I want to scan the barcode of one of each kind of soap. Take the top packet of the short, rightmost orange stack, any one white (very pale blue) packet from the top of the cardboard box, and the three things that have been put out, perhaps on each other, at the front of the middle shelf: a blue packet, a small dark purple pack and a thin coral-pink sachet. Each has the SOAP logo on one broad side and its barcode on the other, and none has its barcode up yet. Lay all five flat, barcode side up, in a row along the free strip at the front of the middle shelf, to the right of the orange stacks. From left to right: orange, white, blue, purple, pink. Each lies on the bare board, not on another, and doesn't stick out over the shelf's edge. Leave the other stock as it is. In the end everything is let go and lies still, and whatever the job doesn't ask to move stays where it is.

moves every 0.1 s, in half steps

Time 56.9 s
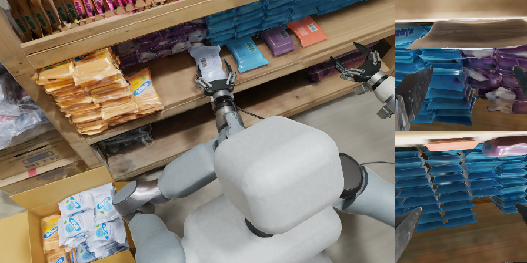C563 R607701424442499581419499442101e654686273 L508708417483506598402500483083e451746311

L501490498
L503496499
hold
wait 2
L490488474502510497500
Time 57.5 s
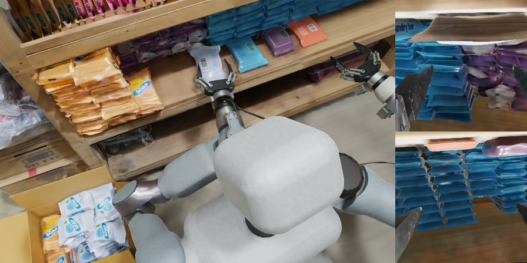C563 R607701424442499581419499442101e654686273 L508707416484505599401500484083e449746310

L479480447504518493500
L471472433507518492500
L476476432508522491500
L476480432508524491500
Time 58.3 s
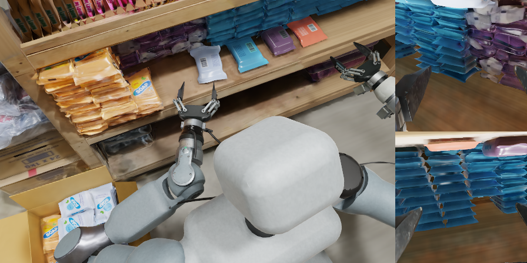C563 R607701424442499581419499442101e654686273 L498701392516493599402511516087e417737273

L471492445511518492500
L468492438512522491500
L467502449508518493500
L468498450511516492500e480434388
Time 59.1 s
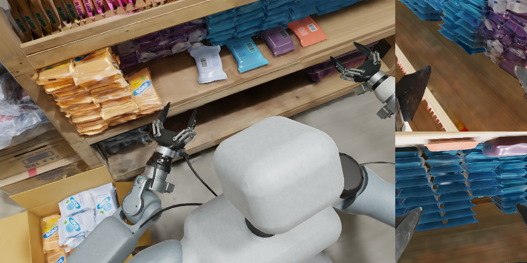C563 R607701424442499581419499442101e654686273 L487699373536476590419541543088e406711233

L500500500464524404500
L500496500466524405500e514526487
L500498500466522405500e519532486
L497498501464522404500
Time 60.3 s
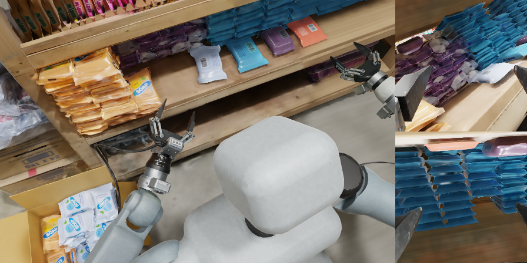C563 R607701424442499581419499442101e654686273 L485698371527472592588546488088e417726226

L458494490514478476500e549550475
L458494488514478476500
L461498492512478475500
L465498492512478475500
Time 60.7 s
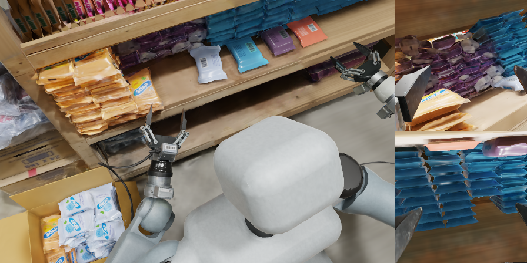C563 R607701424442499581419499442101e654686273 L477695369506459591595530508088e427737223

L467500493514478476500
L468500496514478476500
L470502499511480476500
L475500500511482481500e571554512
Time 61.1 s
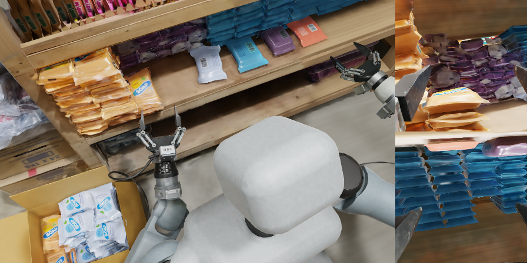C563 R607701424442499581419499442101e654686273 L471694368486451586596515524088e438748224

L481502501508486486500e560542511
L482504504504490489500
L486502504505492491500
L489502503505492491500
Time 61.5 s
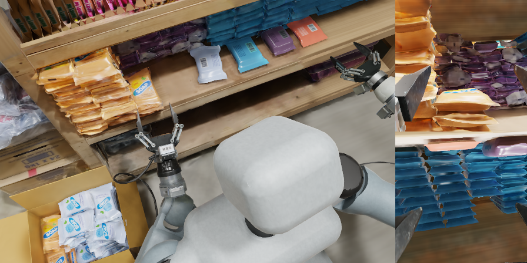C563 R607701424442499581419499442101e654686273 L468694369475448582595506532088e448755227

L489502503504494493500
L489500503504494493500
L487498502506492494500
L492500502505494496500
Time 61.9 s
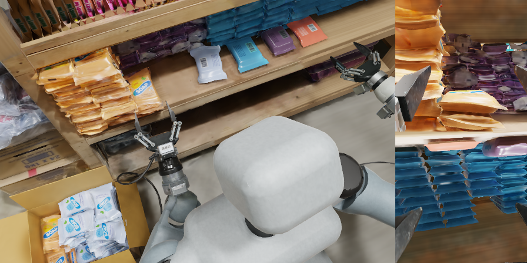C563 R607701424442499581419499442101e654686273 L465693369468447578593499537088e453758229

L496502503
hold
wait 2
L497522514491500495500
L493544528483500493500
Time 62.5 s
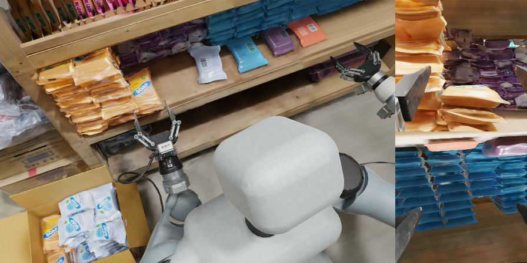C563 R607701424442499581419499442101e654686273 L464697371466451580592498538088e454759230

L492548535479500493500
L489544535475498491500
L489522533472498489500e528518520
L489502528472500489500
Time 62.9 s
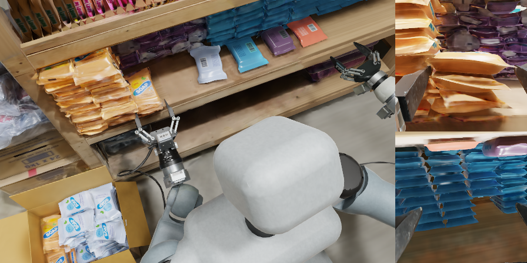C563 R607701424442499581419499442101e654686273 L462706379462471588592500539088e458762234

L487488523475500488500
L486488524475500488500
L493484512486500492460
L497482501498500499460
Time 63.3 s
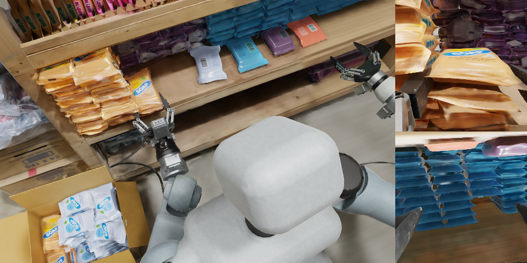C563 R607701424442499581419499442101e654686273 L460704383461487591592500539078e462765243

L500496500500502500460
L500500500500502500460
L500500500500500500460
L500500500500500500460
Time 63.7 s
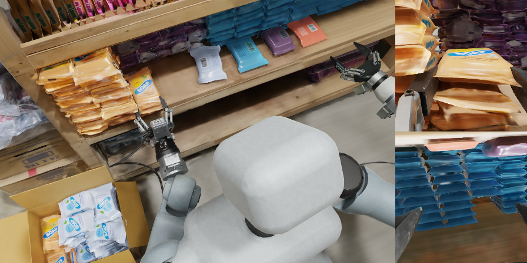C563 R607701424442499581419499442101e654686273 L460704383461487591592500539068e462765243

L513492505500508500490
L525486509500512500490
L517486507502508501490
L520472509502512501490
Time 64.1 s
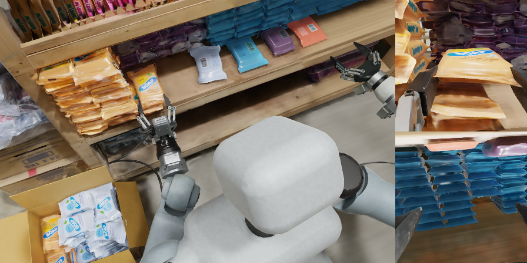C563 R607701424442499581419499442101e654686273 L464702384468487594595500532068e460765245

L530460512500520500490
L516462504502512501490e469494522
L499480497e479494509
hold
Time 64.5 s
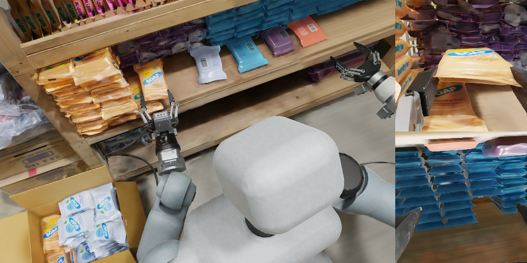C563 R607701424442499581419499442101e654686273 L467698385474487596597500526068e456764248

hold
hold
L528502495503508511490
L553506491506516522490
L568514490504518525490
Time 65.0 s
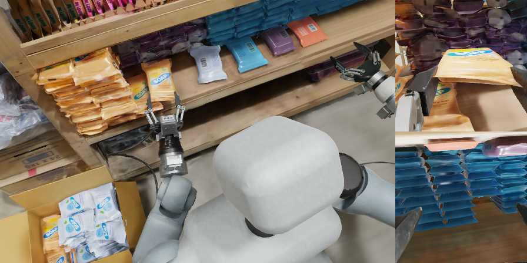C563 R607701424442499581419499442101e654686273 L474697384483482597598509519068e450761244

L568514493502518524490
L572514494501520523490
L571512496501518526490
L542508498500500557490
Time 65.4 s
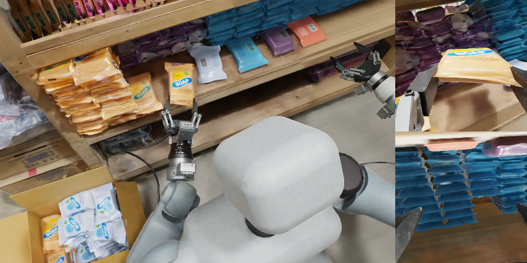C563 R607701424442499581419499442101e654686273 L487700382497479598594532509068e440756243

L513504501500484590490
L503500502502482599490
L505500503500482598490e430450539
L503500502501480597490e489492512
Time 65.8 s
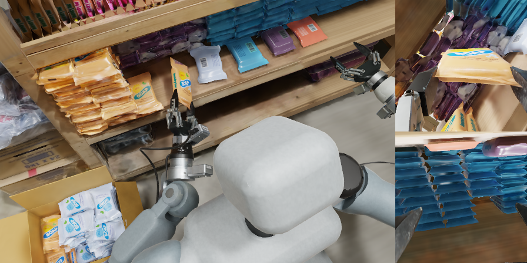C563 R607701424442499581419499442101e654686273 L488701383499477597555581519068e426747250

L502500501502480595490
L497504501501476601490
L496506503499474607490e468474524
L497504501501474613490
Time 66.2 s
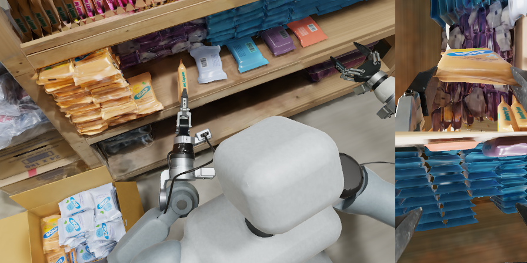C563 R607701424442499581419499442101e654686273 L488701383501476597481595523068e423745252

L497502501501474613490
L497502501502476611490e485486510
L499502502501478604490e497498501
L494506503499476596490
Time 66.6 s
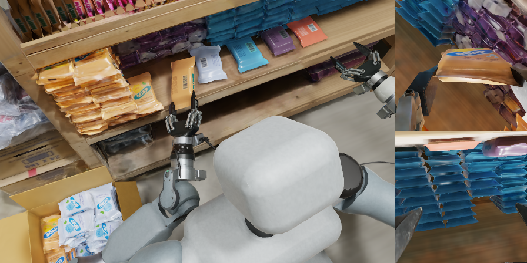C563 R607701424442499581419499442101e654686273 L487701383503477597420558517068e419740255

L499500502501478597490
L503502520490480559490
L505508540480478519490
L509500549481478505490e577564612
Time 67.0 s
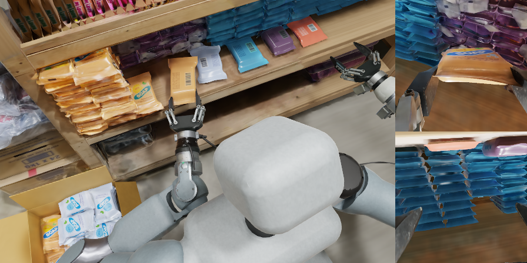C563 R607701424442499581419499442101e654686273 L488702388495488599401517497068e422743270

L500506553480476507490e586558604
L485514556480474507490
L477520558482474508490
L470528557481474510490e577526564
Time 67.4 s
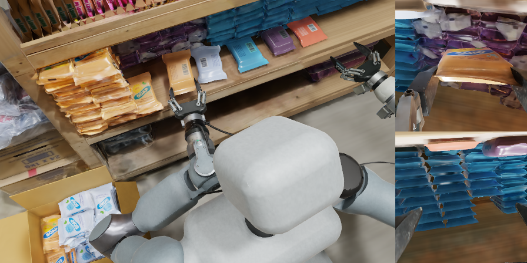C563 R607701424442499581419499442101e654686273 L485705398477502597403508477068e438751288

L468534553479474509490e577524555
L474542538481478505490
L482546524484482507490
L491546511491490504490
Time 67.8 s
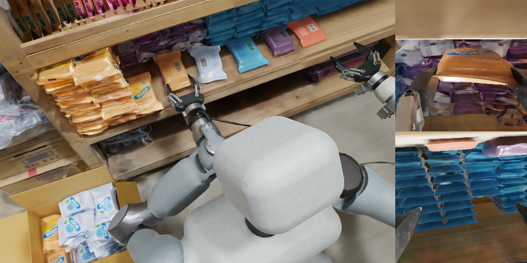C563 R607701424442499581419499442101e654686273 L481713405463511592407500463068e448754295

L500548504
L500530500500500500516
L500514500500500500516
L500502500500500500513
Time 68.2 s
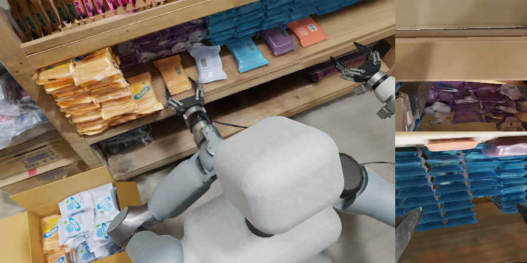C563 R607701424442499581419499442101e654686273 L481717405463512592407500463080e448755293

hold
hold
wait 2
L507464492505500503500
L512424484513500505500
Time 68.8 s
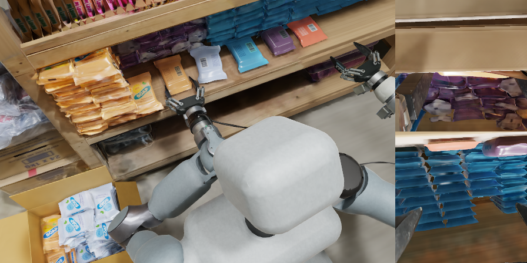C563 R607701424442499581419499442101e654686273 L481713404462509592407499462082e447755293

L500426463522506506500e482500479
L483454445524510507500e443500427
L478484446518508505500
L480484445519512506500
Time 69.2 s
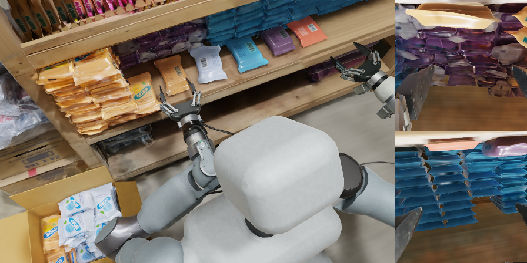C563 R607701424442499581419499442101e654686273 L478704395468492594405501468082e438753283

L478486444521512507500
L478490449517510507500e443476406
L492496473508506502500e477490443
L488498477506504501500
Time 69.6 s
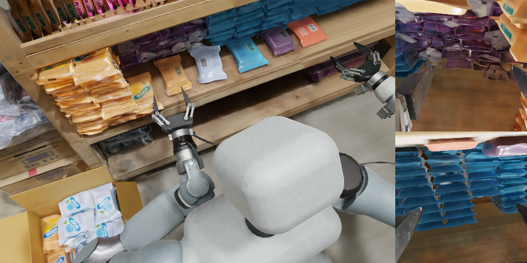C563 R607701424442499581419499442101e654686273 L475702387474481595403500474082e427748268

L487492474510506503500
L487496474510504503500
L491498479508504502500
L494500483505504503500e472470480
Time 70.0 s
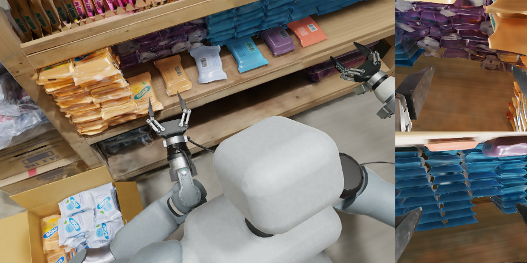C563 R607701424442499581419499442101e654686273 L472701382478475594403500477082e422744261

L494498485e474472490
L495494488504502500500
L496494491504502500500
L496498491503502502500
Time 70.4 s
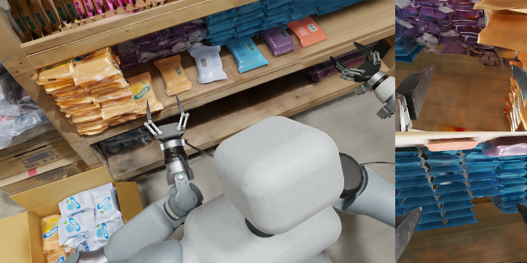C563 R607701424442499581419499442101e654686273 L471701380480472594402499478082e417739258

L497496489504502500500
L496500491e481478496
Le485482503
hold
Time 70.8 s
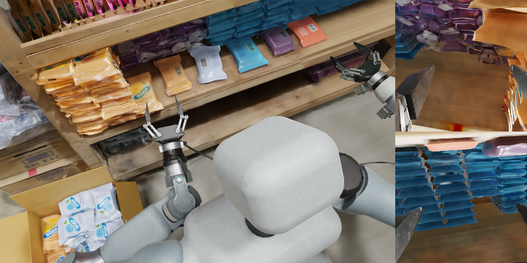C563 R607701424442499581419499442101e654686273 L471701379480471594402499479082e415737257

hold
hold
hold
hold
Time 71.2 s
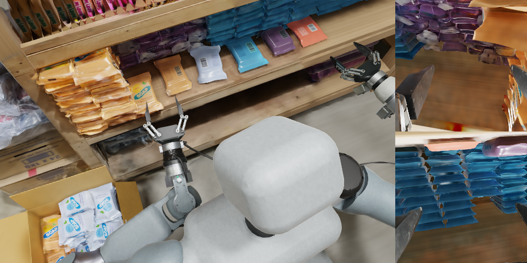C563 R607701424442499581419499442101e654686273 L471701378480471594402499479082e415737257

hold
hold
hold
hold
